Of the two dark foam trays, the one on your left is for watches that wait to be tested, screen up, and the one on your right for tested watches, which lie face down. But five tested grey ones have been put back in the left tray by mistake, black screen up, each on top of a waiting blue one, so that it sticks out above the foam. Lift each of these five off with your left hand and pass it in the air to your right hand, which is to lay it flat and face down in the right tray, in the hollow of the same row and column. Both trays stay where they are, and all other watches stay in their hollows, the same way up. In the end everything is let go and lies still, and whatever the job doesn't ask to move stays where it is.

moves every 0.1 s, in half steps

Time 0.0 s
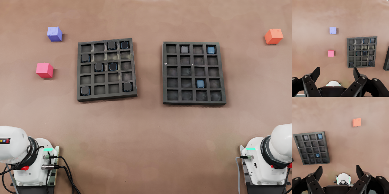C569 R645643404496599484600503492090e638588298 L384636408503600493600497505089e374588297

R485508499503498504488 L511510494500500500467
R473516497503498506488 L524520487500500500467
R440534495509494515490 L550542472500500500468
R411546493515492524500 L576558459502498500483
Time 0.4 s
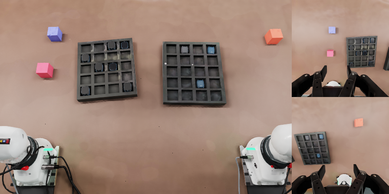C569 R642646405493599485600506493078e638588297 L387640408503600492600498504057e375587296

R379558485523486536500 L602578437
R362564474529482543500 L619590420504496501500
R357566467534480550500 L625598407506496501500
R358566462539478554500 L625604400506494501500
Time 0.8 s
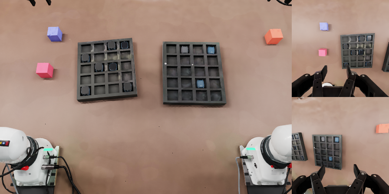C569 R622657406472596496596528503078e637586290 L406654401502600493600498504056e377586290

R364564461539478556500 L619606401506494501500
R369562464542478557500 L616606404506494499500
R373558467542480559500 L613606409506494499500
R376556471542480559500 L612606413508494498500
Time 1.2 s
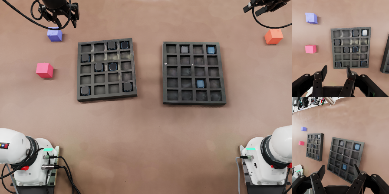C569 R601667403444583508582553522078e636585281 L425671389501600494600499506056e379585283

R379552473540480559500 L610608416508494500500
R379550477542480559500 L610608417506494501500
R378546481542480557500 L608608418506494499500
R378548489542480557500 L609610424506494499500
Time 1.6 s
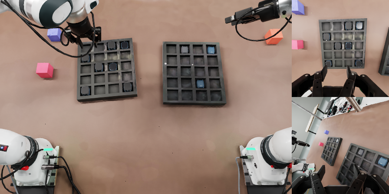C569 R584674399422561513561568541078e637585280 L441686378500600497600500507056e382585281

R375552496539480556500 L609616432504494499500
R370556501537480556500 L610624436502494500500
R364556502535480556500 L607630443
R359554507535480554500 L604636449
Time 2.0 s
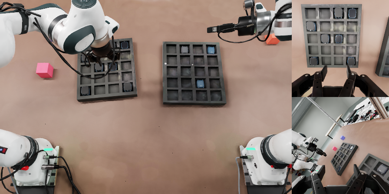C569 R562683396405530513531572562078e634588295 L460706366501600499599499510056e386587288

R351550510532482551500 L599642454
R340546517532482549500 L596648457
R347534521526486538500 L577640467
R358526523520490529500 L562628474
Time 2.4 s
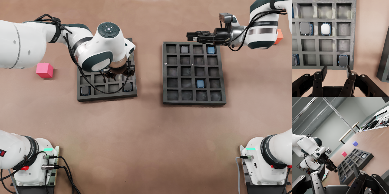C569 R541691394400507506509568573078e627595313 L472728358501600499599499510056e393592302

R389512526514496518500 L543596490
R417496524511498512500 L527568505
R451486522507502507500 L515534513
R475482519505502505500 L509510517
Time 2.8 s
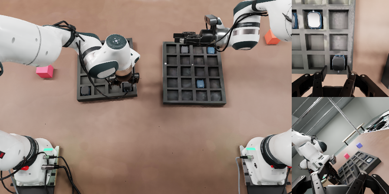C569 R530694395400502503504566575078e622600320 L476740356501600497599499510056e398598311

R487484519505504503500 L507496515506500501500
R491488516503504504500 L507492513506500501500
R491490514503504504500 L506492509506500501500
R491490514503504504500 L504492509507500503500
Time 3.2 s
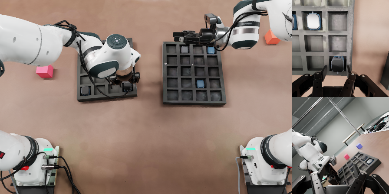C569 R529693396400501504504565576078e622600320 L476740357501600498599499510056e398598311

R492492510 L502494508
R491496506 L501494504
R494500501 L498496502
R496502501 L496498501
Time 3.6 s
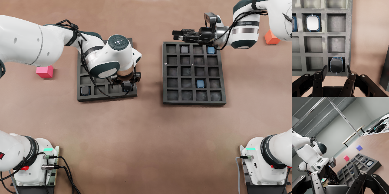C569 R528691397400500505504565576078e622600320 L477739358501600500599499510056e399598311

L494498501
L496498499
L496498499
L498498498
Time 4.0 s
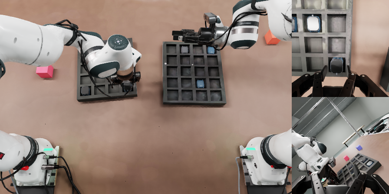C569 R528692397400500505504565576078e621600321 L477739358501600500599499510056e399598311

L498498498
L498498498
L498498498
L498498498
L497506496
L497516494
L499526494
L498536492
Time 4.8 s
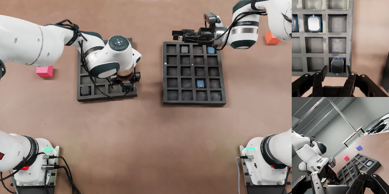C569 R528692397400500505504565576078e621600321 L476740358499600501599500510056e399598311

L498538492
L503540493
L505534495
L509528496497500494500
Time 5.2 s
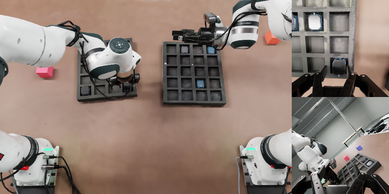C569 R528692397400500505504565576078e621600321 L475742357498600501599502510056e400599312

L510524498497500494500
L510520498497500494500
L512520500499500494500
L512520500499500494500
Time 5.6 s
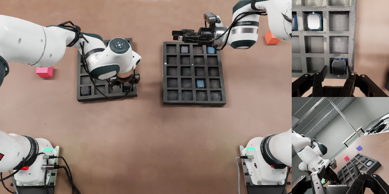C569 R528692397400500505504565576078e621600321 L476743357499600501599501510056e400599312

L510518498
L504514497
L502508500
hold
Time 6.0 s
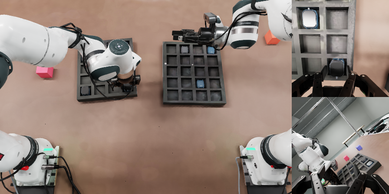C569 R528692397400500505504565576078e621600321 L477746357500600500599500511056e400600314

L500496502
L498494502
L498494502
L498494502
L498494502
L498494502
L498494502
L498494502
L498494502
L498496500
L498496500500500500460
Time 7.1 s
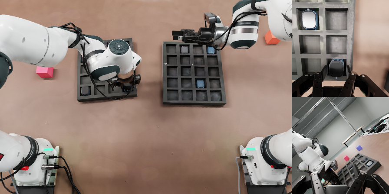C569 R528692397400500505504565576078e621600321 L477745357501600500599499510056e400600314

L498498498498500500460
L498498498498500500460
L498500498498500500460
L497500496498500500462
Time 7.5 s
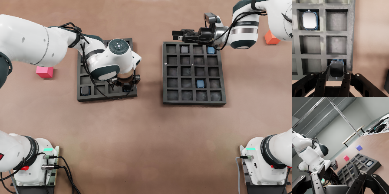C569 R528692398400500505504565576078e621600321 L477745358501600500599499511038e400600314

L497500496498500500462
L497500496498500500462
L499500496
L499500494
L501500494
L501500494
L501500496
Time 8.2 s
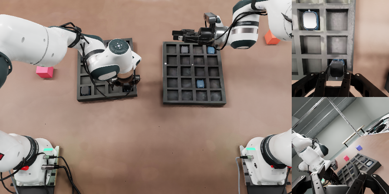C569 R528692398400500505504565576078e621600321 L476745357500600500599500510038e400600314

hold
hold
L500482500
L498466500
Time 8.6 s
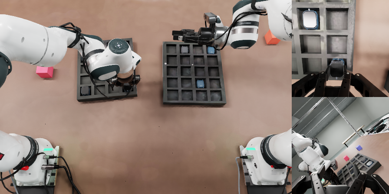C569 R528692398400500505504565576078e621600321 L477744357501600499599499511038e400600313

L494430513
L488398525
L482374546496494478490
L478360563490488459490
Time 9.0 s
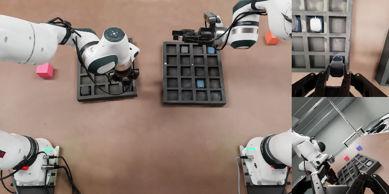C569 R528692398400500505504565576078e621600321 L477731360507600495599493512038e395595308

L471372579487484441490
L458392586485480436490
L463414585483478434490
L475426582483476432490
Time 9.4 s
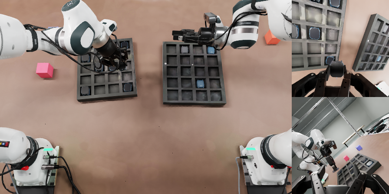C569 R528692398400500505504565576078e621600321 L473713372543589487589461524038e386590300

L493432581478476431490
L504434585478476429490
R485500499 L522434592476478427490
R471500499 L535440599475478425490
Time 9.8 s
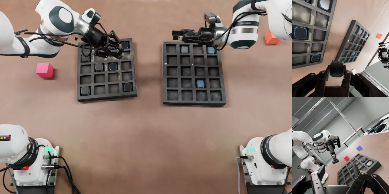C569 R528692397400500505504565576078e621600321 L473702381574565485565435539038e381590303

R445500502 L557454603473478426490
R424500507 L573466602471478424490
R407506512 L595480592469478425490
R395512516 L611490580469478425490
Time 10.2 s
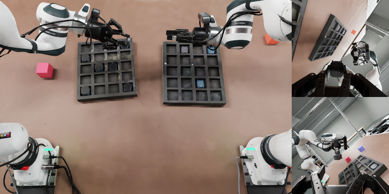C569 R520689396400499504502564577078e619600320 L483693392595530489531422553038e376597317

R398518518 L616502563473482434490
R402522521 L613510547477484443490
R417524522 L593518537483490463490
R429524524 L572522527488494480490
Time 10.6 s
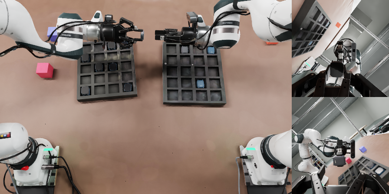C569 R507689396400499504502564577078e615602322 L499690396600502494505421562038e375608331

R443522523 L545524522490496492490
R455520521 L524522518493498497490
R467518519 L511526514494498501490
R475518517 L507528513494498503490
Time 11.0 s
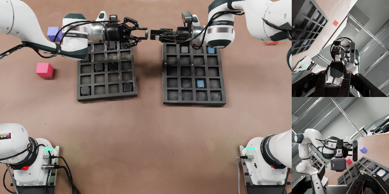C569 R503690397400499504502564577078e613604323 L503689397600498495502422562038e376611335

R481518516 L506530511494498503490
R481518516 L506532509494498503490
R482516512 L506532509494498503490
R487512509 L506528509494498503490
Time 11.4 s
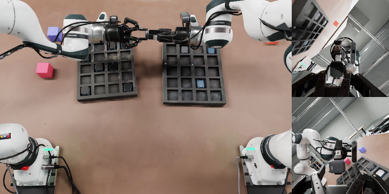C569 R501691398400500505503564577078e612605324 L503691398600498495502423564038e376612336

R495506505 L504518509
R501500504 L501508506
R505498503
R506496501
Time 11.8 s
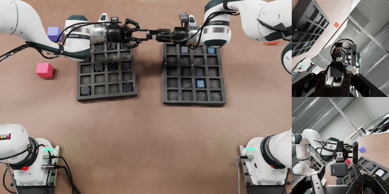C569 R500692399400500505504565576078e611606325 L504694399600498496501424564038e376614337

R504496499 L497496496
R503496495 L497498496
R501496496 L497498494
R501496496 L497498494
R501496496 L497498494
R501496496 L497498494
R504496497 L497498494
R504496497 L497498494
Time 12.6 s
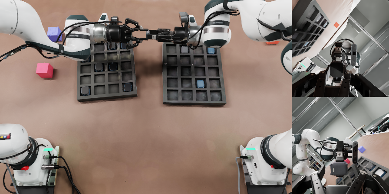C569 R500692399400500505504565576078e611606325 L504693399600498496501424565038e376614337

R504496497 L497498494
R504496497 L497500494
R503498495500500500460 L497502494
R505500495500500500460 L497504494
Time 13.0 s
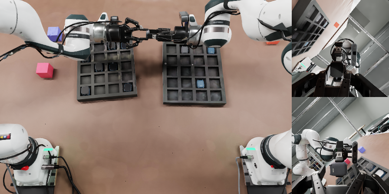C569 R501692399400500505504564576069e612606325 L503693399600499496502424565038e376613336

R505502493500500500460 L497504496
R505504493500500500460
R505504495500500500460
R506502497500500500460
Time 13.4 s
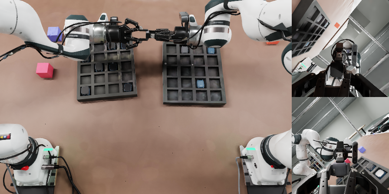C569 R501692399400500505504565576045e612606324 L503694399600500496502424565038e376613336

R506502497500500500460
R506502497500500500460
R504502497
R504502497
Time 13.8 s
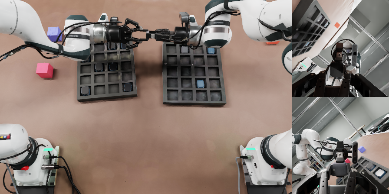C569 R501692399400500505504565576045e612606324 L503694398600500496502424565038e376613336

R504502499
hold
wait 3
L498498502502500500519
L498498502502500500519
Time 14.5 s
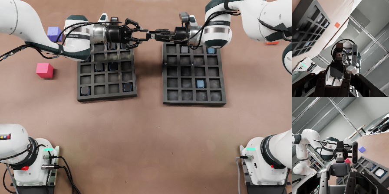C569 R501692399400500505504565576045e612606324 L503694398600500496503424565040e376613336

L498498502502500500519
L496498503502500500515
R512494498 L484500501
R526492495 L472502501
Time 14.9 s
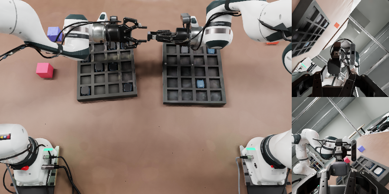C569 R503693398400500506504565575045e612605324 L502693399600499496502423564057e376613336

R560500484505496495490 L445510502502504508500
R592508470508494488490 L423518503505506517500
R620518448512486469490 L408526508509512537500
R637524431518480456490 L404530510514514550500
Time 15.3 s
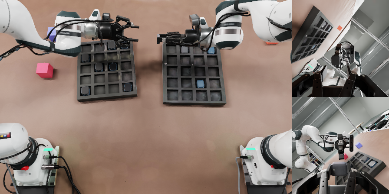C569 R516697395400508503507563577045e616602321 L491696402599509492512421560057e374610333

R635526421522476443490 L411532513516516562500
R631528420524474432490 L422536517519516568500
R619530420525474428490 L435542521522516571500
R611532423524474426490 L446546527522514571500
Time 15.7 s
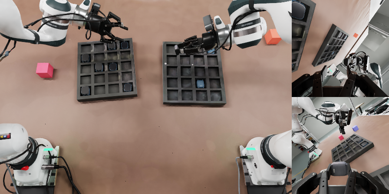C569 R536703384408539492513550585045e623593308 L477701404589542485544425550057e375603326

R606534426526474424490 L455550533524514569500
R602538429526474424490 L460552536523514567500
R599540432528474423490 L463554540525516564500
R595540435528474425490 L463556542525516564500
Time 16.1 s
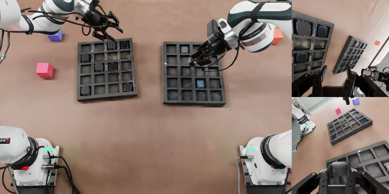C569 R553711372431571485516535592045e628588294 L467708407566573484573442536057e381600322

R596542437530474425490 L464558546525516564500
R596542439531474427490 L466560547525516564500
R596544439533474428490 L471566548524516563500
R598546438534474432490 L473574550524518561500
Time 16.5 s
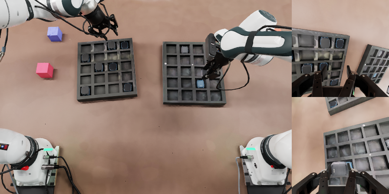C569 R570720360466593486511518598045e630586283 L458715411535593489592468523057e387601322

R600556436533476437490 L478590553524518561500
R604564435531476441490 L480606557522518559500
R592568448526484456490 L490616553517514544500
R576568461521488471490 L499622549512510530500
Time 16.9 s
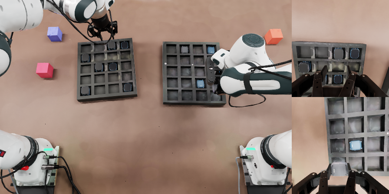C569 R586733347496600494504506600045e631585276 L450726416505600497599495513057e394605324

R546554485516494487490 L508606539507508515500
R521542504513496495490 L513590534505504507500
R498522519510496500490 L519560527
R483510526508496500490 L525538522
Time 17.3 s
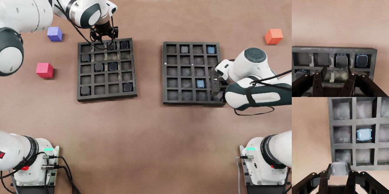C569 R593739342500600497503503600045e630586276 L448736418501600498599500512057e397610329

R477504529506496501490 L526524519
R475500529508496500490 L528520517
R475498531508496500490 L527522515
R475498529508496500490 L525522512
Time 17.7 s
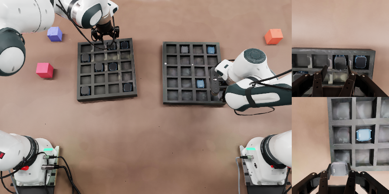C569 R593740343500600499502501600045e629586277 L450736419501600499599500511057e398611329

R478500525 L518522509
R481500518 L507514507
R488500512 L499506504
R493500507 L496496503
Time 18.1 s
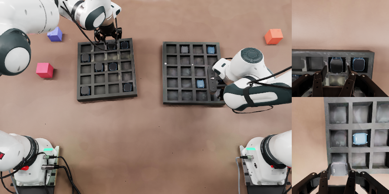C569 R590740346500600500501500600045e628586279 L452740421500600500599500511057e399614331

L496492499
L497492496
R504498497 L497494494
R504498497 L497494493
R504498497 L497494493
R504498497 L497494493
R504498497 L497494493
R504498497 L497496493
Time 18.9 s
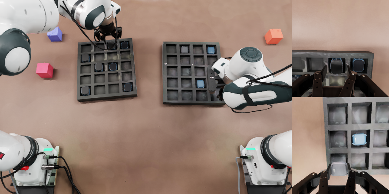C569 R590740346500600500501500600045e628586280 L452739421501600500599499511057e399614331

R504498497 L497496493
R504498497 L497498493
R504498497 L497500493
R504498497 L497500493
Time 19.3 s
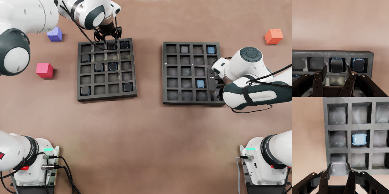C569 R590740346500600500501500600045e628586280 L452739421501600500599499511057e399613331

R504498497 L497500494
R504498497
hold
hold
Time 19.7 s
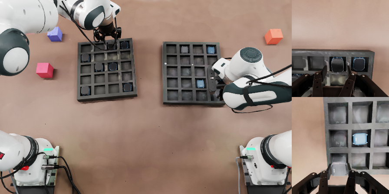C569 R590740346500600500501500600045e628586280 L452739420500600500599500511057e399613330

hold
hold
hold
hold
hold
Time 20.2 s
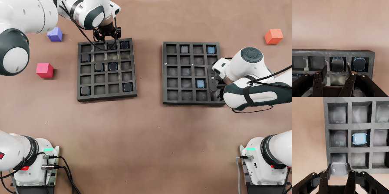C569 R590739346500600500501500600045e628586280 L451739420500600500599500511057e399613330

hold
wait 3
R494514499 L502512500500494500500
R489528498 L502522500500484500500
R487538498 L502532500500484500500
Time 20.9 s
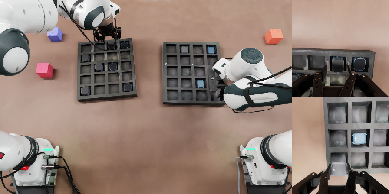C569 R590740346500600502501498600045e628586280 L451739420500600500599500513057e399613331

R487548496 L504540501500486500500
R487548496 L505540507500492500500
R490544500 L508538511502494498500
R492534502 L509530515504494497500
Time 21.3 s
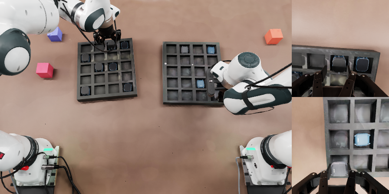C569 R590744345500600502501498600045e627586284 L451742418499600498599501516057e399614331

R493524503 L509524517504494497500
R491518506 L509518517504494497500
R491516506 L509516517504496497500
R491514506 L509516517504496497500
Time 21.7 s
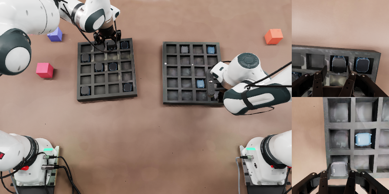C569 R590745345500600502501498600045e626587286 L451743418500600498599501516057e399614331

R491514506 L509516517504496497500
R491512506 L509516515
R493508505 L507514513
R494504503 L506508509
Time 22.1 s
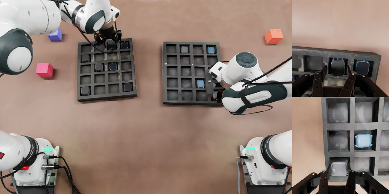C569 R589747345500600500501500600045e625587289 L451745419501600499598500518057e400615332

L505502507
L505498503
R502496500 L504496501
R502496500 L504496497
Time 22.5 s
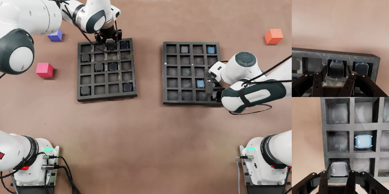C569 R589747346500600500501500600045e625587290 L452745421501600500598499518057e400616333

R502496500 L501498496
R502496500 L499498494
R502496500 L497498496
R502496500 L497498496
R502496500 L497498496
R502496500 L497498496
R502496500 L497498496
R502496500 L497498496
R502496500 L497498496
